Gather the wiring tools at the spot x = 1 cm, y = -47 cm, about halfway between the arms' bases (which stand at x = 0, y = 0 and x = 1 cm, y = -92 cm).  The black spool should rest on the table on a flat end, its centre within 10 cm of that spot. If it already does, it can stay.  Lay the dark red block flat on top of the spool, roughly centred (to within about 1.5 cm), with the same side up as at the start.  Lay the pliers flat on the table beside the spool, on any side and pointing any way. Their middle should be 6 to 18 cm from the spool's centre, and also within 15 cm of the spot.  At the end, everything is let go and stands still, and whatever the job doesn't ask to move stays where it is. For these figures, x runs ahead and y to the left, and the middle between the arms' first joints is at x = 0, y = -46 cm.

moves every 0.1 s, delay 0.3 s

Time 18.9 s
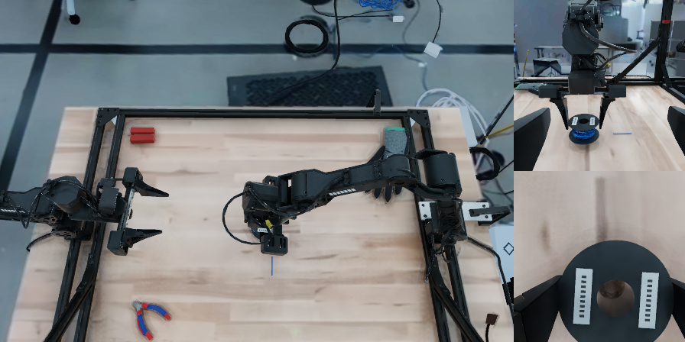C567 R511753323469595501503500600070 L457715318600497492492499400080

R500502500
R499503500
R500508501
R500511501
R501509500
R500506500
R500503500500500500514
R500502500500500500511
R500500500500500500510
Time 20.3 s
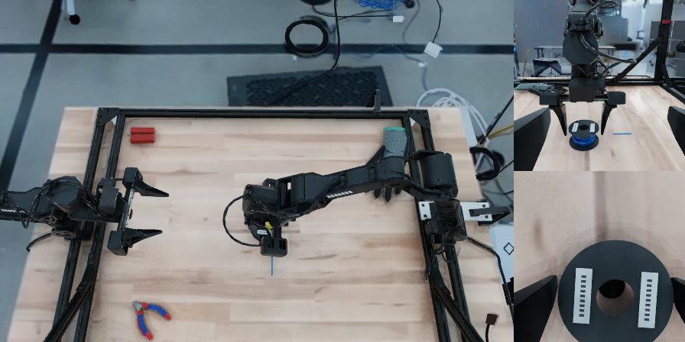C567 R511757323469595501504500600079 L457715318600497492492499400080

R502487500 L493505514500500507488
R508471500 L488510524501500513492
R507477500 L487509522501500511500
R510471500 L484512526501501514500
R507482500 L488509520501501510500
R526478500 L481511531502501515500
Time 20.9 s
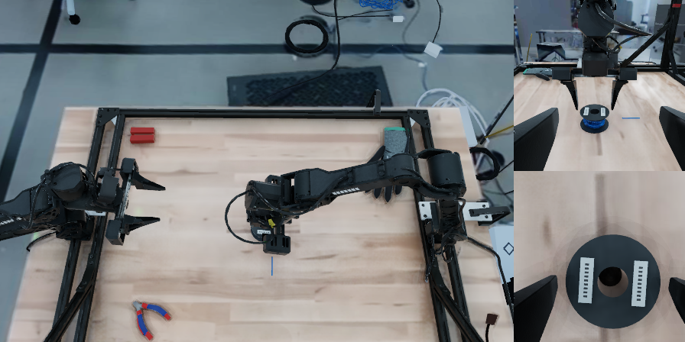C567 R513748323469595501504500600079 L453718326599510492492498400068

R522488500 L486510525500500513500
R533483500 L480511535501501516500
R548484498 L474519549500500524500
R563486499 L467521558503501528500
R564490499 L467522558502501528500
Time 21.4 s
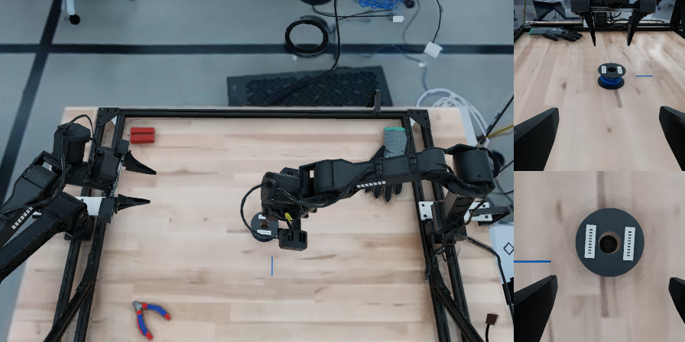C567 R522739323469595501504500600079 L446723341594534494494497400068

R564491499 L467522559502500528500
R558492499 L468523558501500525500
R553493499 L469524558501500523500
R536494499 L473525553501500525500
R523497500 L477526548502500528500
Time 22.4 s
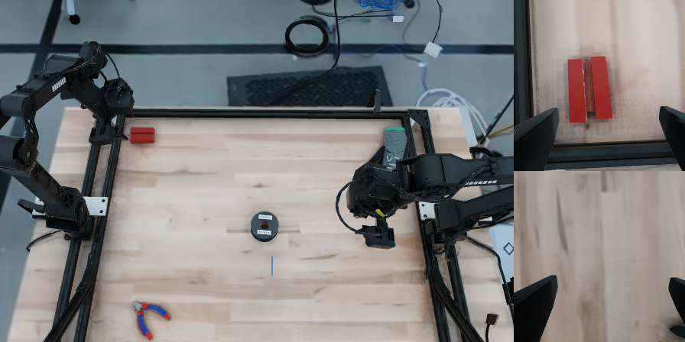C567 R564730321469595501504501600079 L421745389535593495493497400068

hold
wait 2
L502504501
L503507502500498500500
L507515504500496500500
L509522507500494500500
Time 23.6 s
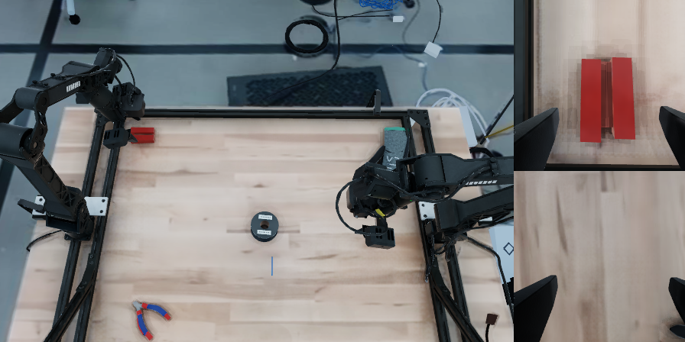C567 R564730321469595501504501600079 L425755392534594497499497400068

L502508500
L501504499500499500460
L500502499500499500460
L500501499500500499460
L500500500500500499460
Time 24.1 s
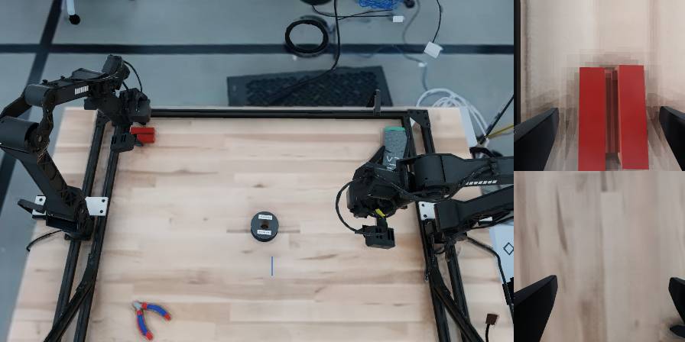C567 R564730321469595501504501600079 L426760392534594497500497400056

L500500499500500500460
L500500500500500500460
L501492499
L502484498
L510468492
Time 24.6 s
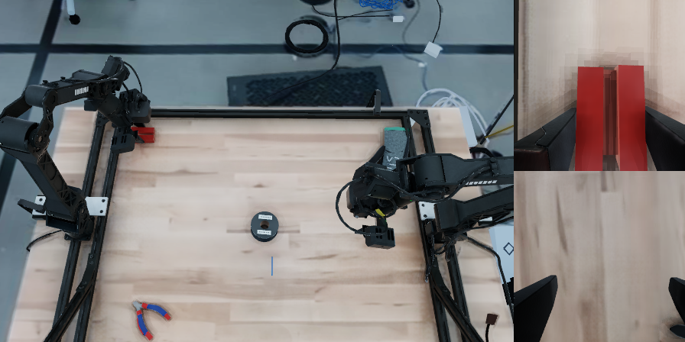C567 R564730321469595501504501600079 L426761392534594498500497400042

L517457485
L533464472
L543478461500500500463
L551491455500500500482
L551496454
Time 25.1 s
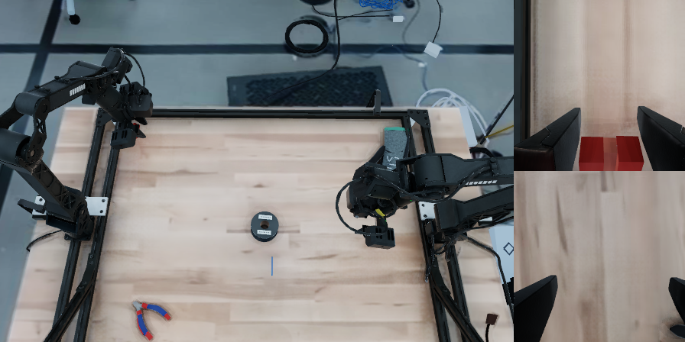C567 R564730321469595501504501600079 L433746386534594498500498400019

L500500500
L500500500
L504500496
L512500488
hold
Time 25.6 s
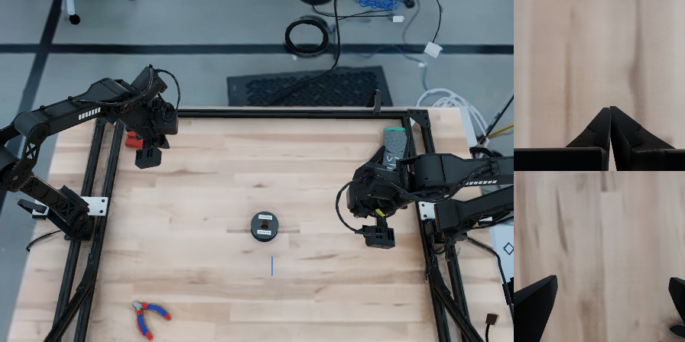C567 R564730321469595501504501600079 L447744374533594498500498400000

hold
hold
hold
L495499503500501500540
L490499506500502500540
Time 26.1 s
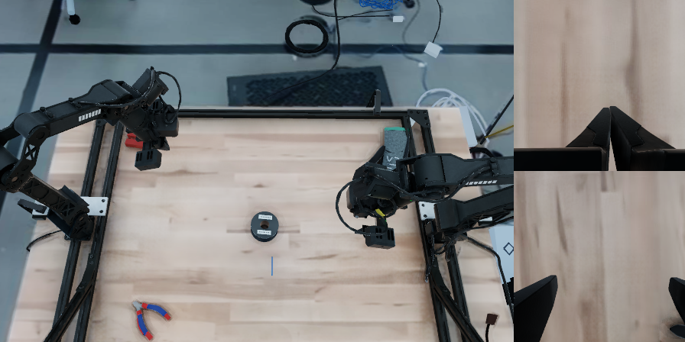C567 R564730321469595501504501600079 L448744372534594498500498400000

L476497513500504500540
L465496520500506500539
L454497526500507500526
L449498529500508500513
L453502529500508500500
L459507525500509500500
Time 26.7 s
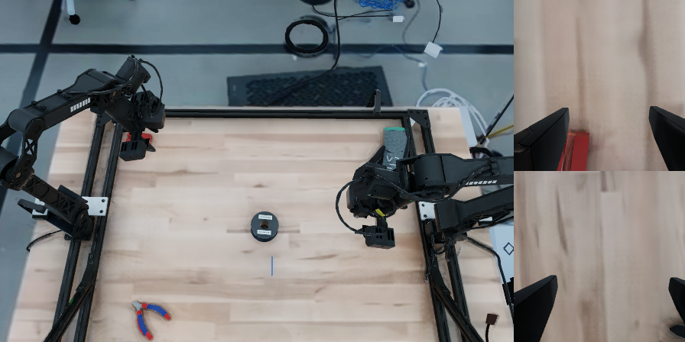C567 R564730321469595501504501600079 L435742380534594495493498400065

L475511516500507500500
L486511510500505500500
L496507504
L498502502
hold
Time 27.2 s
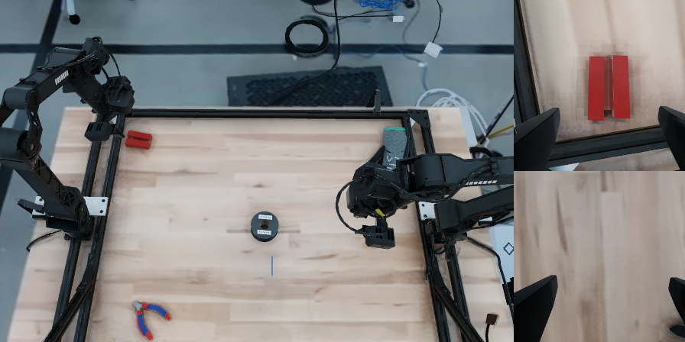C567 R564730321469595501504501600079 L419745391534594490481497402067

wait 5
L501504499
L503508498
L506516495
L508522494
L508524494
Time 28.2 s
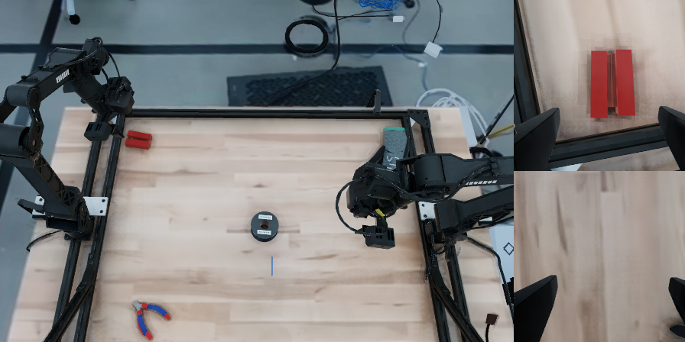C567 R564730321469595501504501600079 L419747391534594490480497402067

L507521496
L507518498
L506517498
L504512498
L502508499
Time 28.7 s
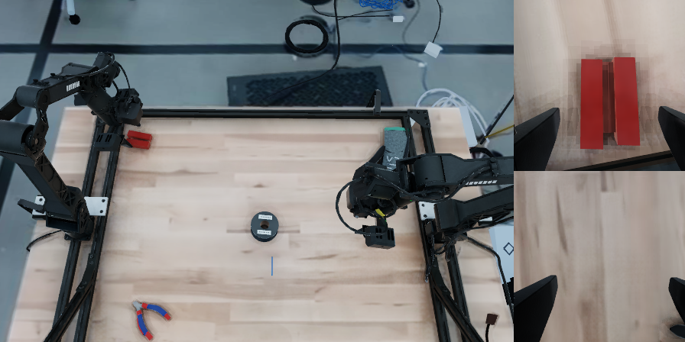C567 R564730321469595501504501600079 L423757389534594490480497402067

L501504500500499501460
L501502500500499501460
L500501499500500500460
L500500500500500500460
L500501499500500500460
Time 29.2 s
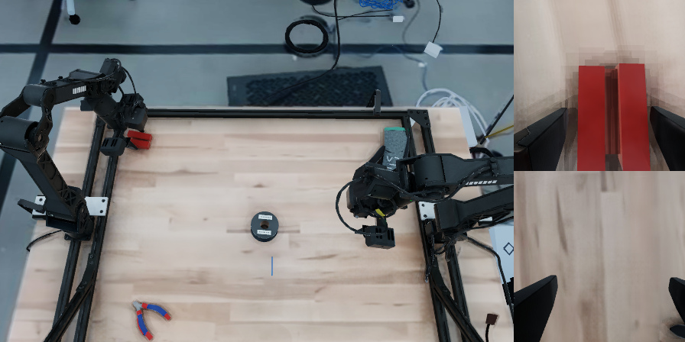C567 R564730321469595501504501600079 L424761388533594491481497402042

L500500499500500500460
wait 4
L501493499
L502485498
L509469493500498500490
L516456488500497500490
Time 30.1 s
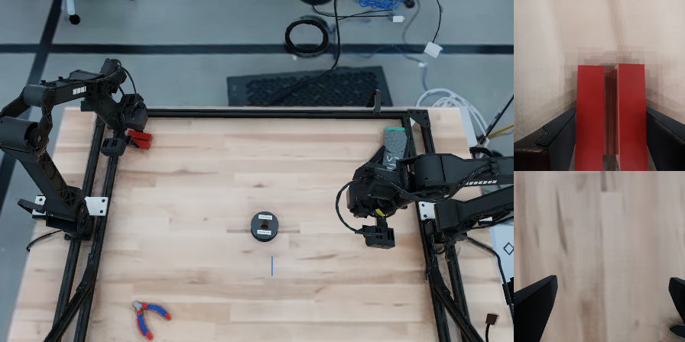C567 R564730321469595501504501600079 L424760388534594491480498402042

L533463475500496500490
L545476464500496500490
L552490458500496500490
L553496457500496500490
L553499457500497500490
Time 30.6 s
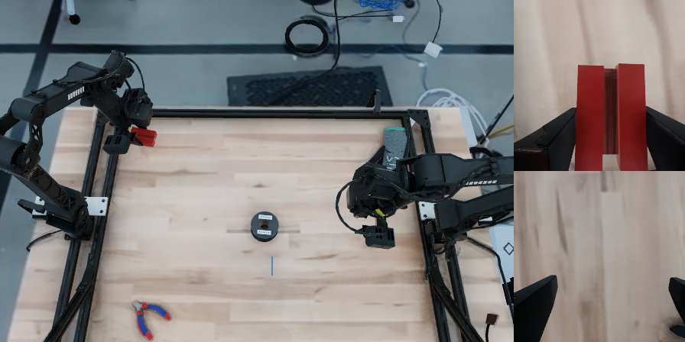C567 R564730321469595501504501600079 L436745378533594492484497401042

L553499457500496500490
L553499457500496500490
L553500457500496500490
L554500457500497499490
L554499457501497499490
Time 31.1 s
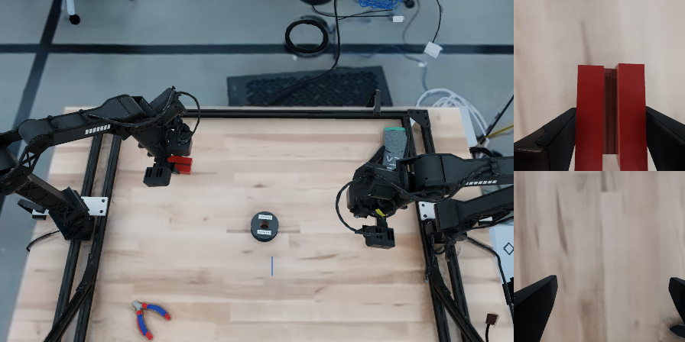C567 R564730321469595501504501600079 L464744354532595495491497400042

L553499458500496500490
L553499457500496500490
L550500461500496500490
L547499463500497500490
L532500475
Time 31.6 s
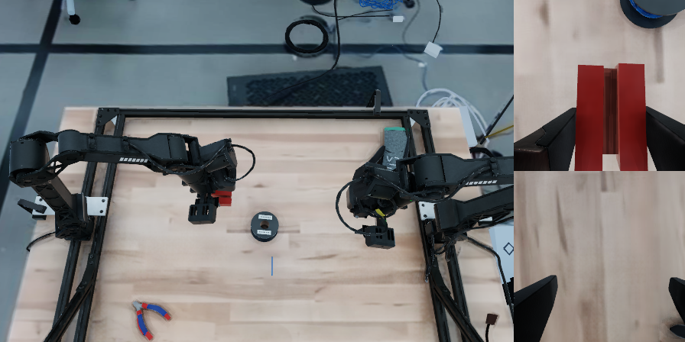C567 R564730321469595501504501600079 L488744334532595497496499400042

L521500483500499500490
L509500494
L503499498
hold
hold
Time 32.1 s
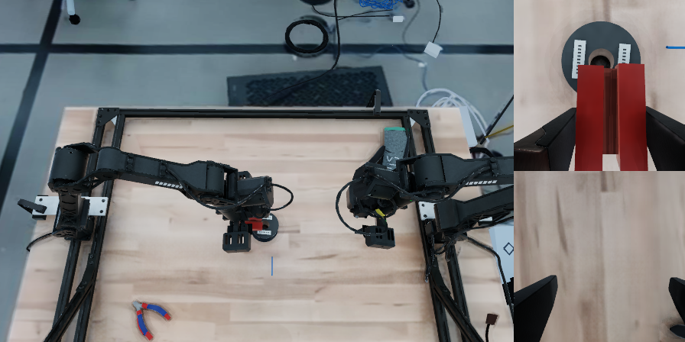C567 R564730321469595501504501600079 L502745322532595499499499400042

L505501502
L510502502
L519506504501499499490
L525509505
L521512504
L514514503
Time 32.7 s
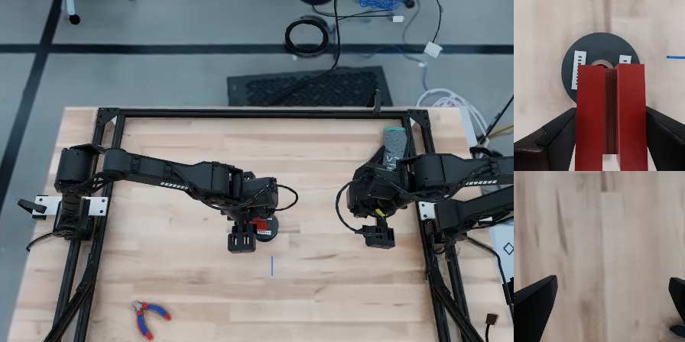C567 R564730321469595501504501600079 L506746323532595499500499400042

L506512502
L502508500
L500504500500500500521
L501501500500500500521
L501500500500500500518
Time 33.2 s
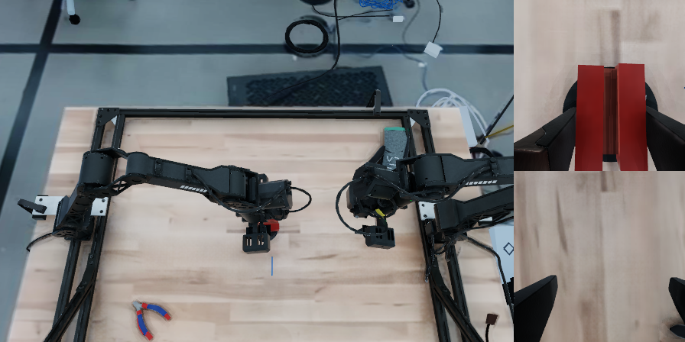C567 R564730321469595501504501600079 L512752324532595500500500400042

hold
hold
hold
L499493501
L497486500
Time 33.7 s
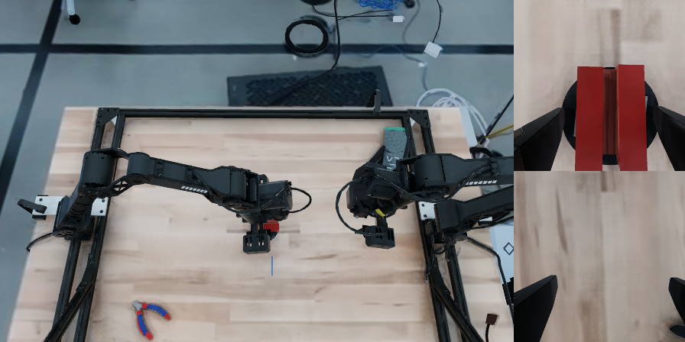C567 R564730321469595501504501600079 L512752324532595500500500400061

L486473493500506500500
L477466487500512500500
L461475474500515500500
L450489465499514500500
L446499460499514500519
L446502460500514500519
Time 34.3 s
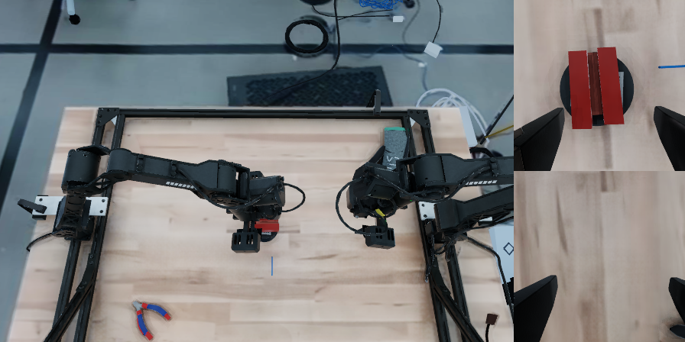C567 R564730321469595501504501600079 L503740319532595496487500401061

L446503460500515500512
L446502460500515500500
L446503461500514500500
L446503461500513500500
L447505461500513500500
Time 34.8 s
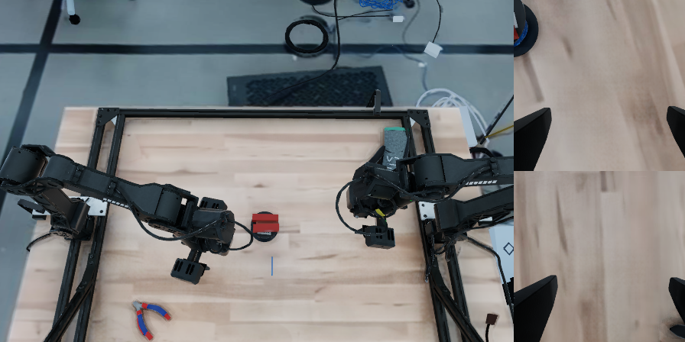C567 R564730321469595501504501600079 L473740298530595486460499408079

L447506461500512500500
L451511465500513500500
L456514469500514500500
L470514480500511500500
L482510488500507500500
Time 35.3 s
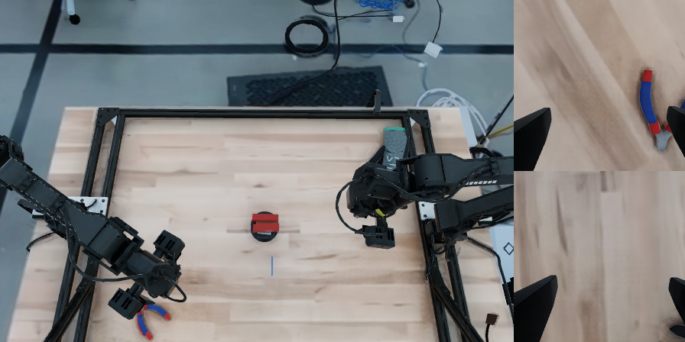C567 R564730321469595501504501600079 L449743281526595481442500418079

L493506496
L498502499
hold
hold
hold
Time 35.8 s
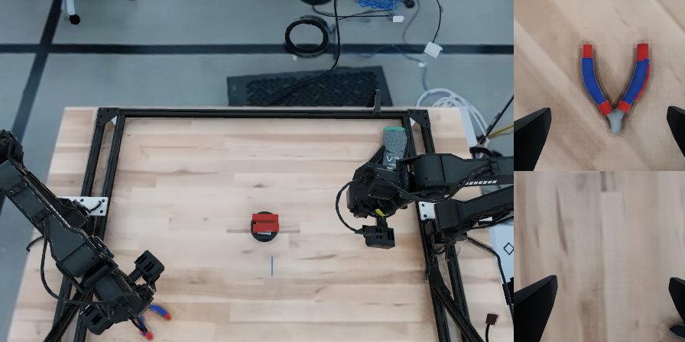C567 R564730321469595501504501600079 L440747275524595478433500426079

hold
L500506497
L501510493
L502520489
L503527486
L504527489
L505522493
L504515496
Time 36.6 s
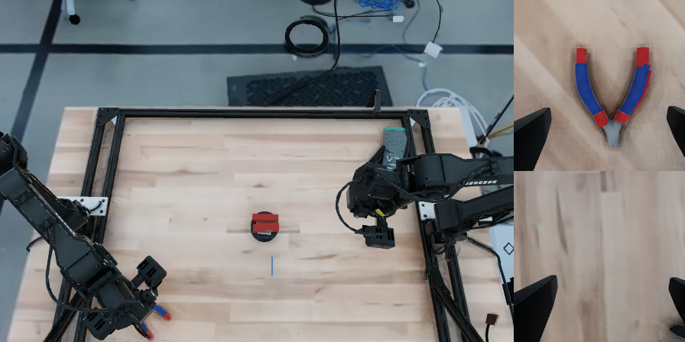C567 R564730321469595501504501600079 L441754272524595478433500426079

L502511498
L501506499500500500460
L500503500500500500460
L500500500500500500460
L500500500500500500460
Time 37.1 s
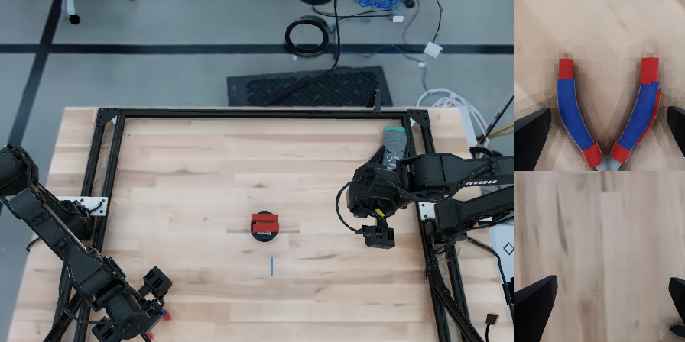C567 R564730321469595501504501600079 L443761269524595478433500426068

L500501500500500500460
L500500501500499500460
L500494502
L502488503
L512477509500495500490
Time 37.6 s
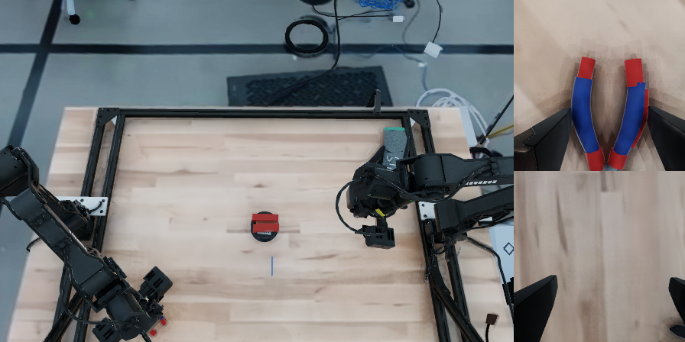C567 R564730321469595501504501600079 L443761269524594478433500426051

L521469515500489500490
L534474526500486500490
L542482533500486500490
L548490538500487500490
L548495537500488500490
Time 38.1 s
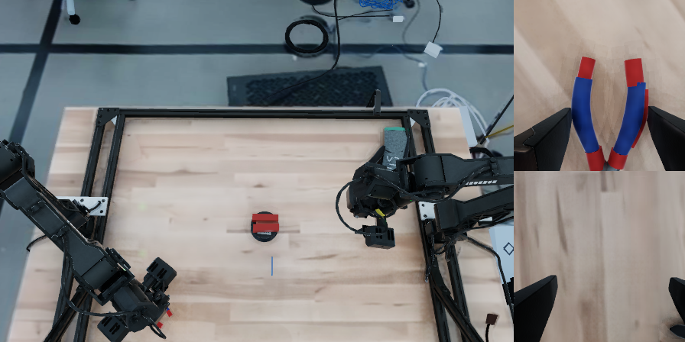C567 R564730321469595501504501600079 L450751275526595482444500417051

L548499538500488500490
L549499538500488500490
L549502538500488500490
L549505537500488500490
L539513530500488500490
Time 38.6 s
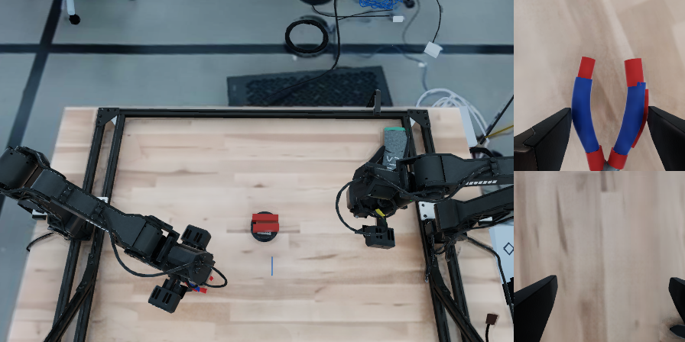C567 R564730321469595501504501600079 L475748293530595488463500407051

L529519523500487500490
L515517512500492500490
L508511506500495499490
L503506501
L500502500
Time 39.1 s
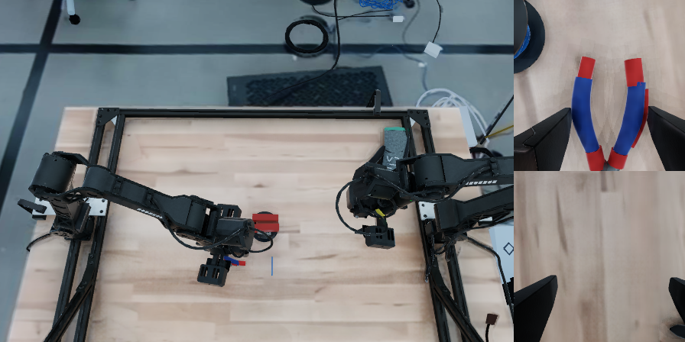C567 R564730321469595501504501600079 L493755306531595495483500401051

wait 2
L500502500
L500504499
L501507499
L501511499
L501509499
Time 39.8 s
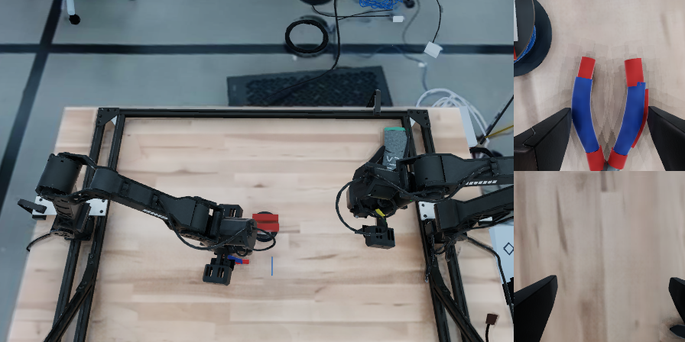C567 R564730321469595501504501600079 L493757306532595495483500401051

L500507499
L500503500500501500520
L500501500500501500520
L500500500500500501517
hold
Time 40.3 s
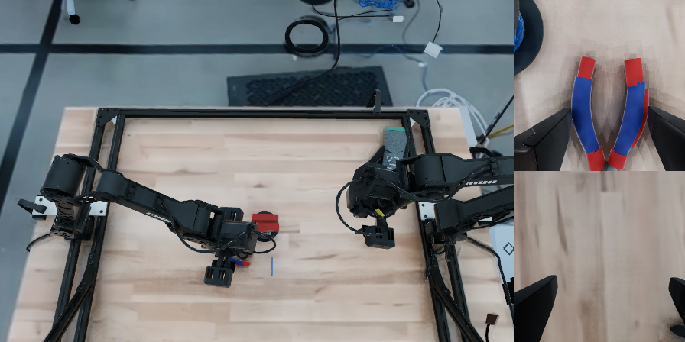C567 R564730321469595501504501600079 L493761306532595495483500401052

hold
hold
hold
hold
hold
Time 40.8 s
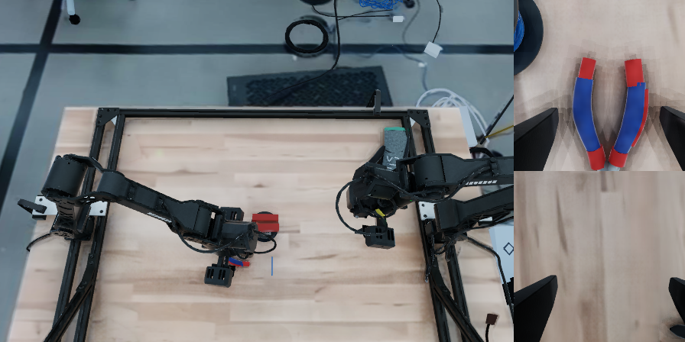C567 R564730321469595501504501600079 L493761306531595495483500401069

L499495500
L498489500
L495476500
L492466501
L482458503
L474455504
L469464505
L467473505
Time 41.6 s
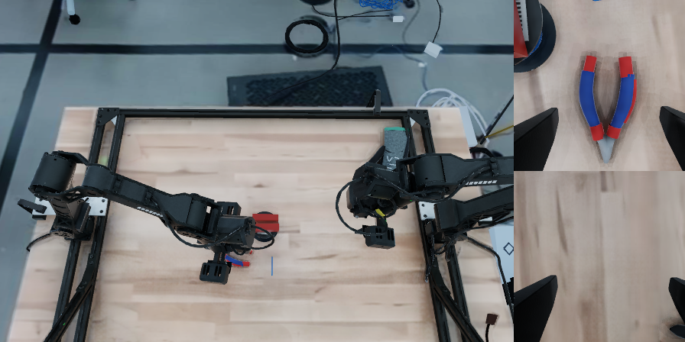C567 R564730321469595501504501600079 L488746307531595495483500401069

L475485503
L483491502
L492497501
L497499500
hold
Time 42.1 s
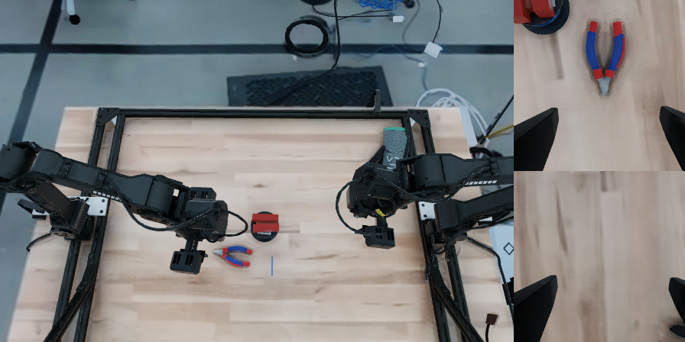C567 R564730321469595501504501600079 L477735309531595495483500401069

hold
hold
hold
hold
hold
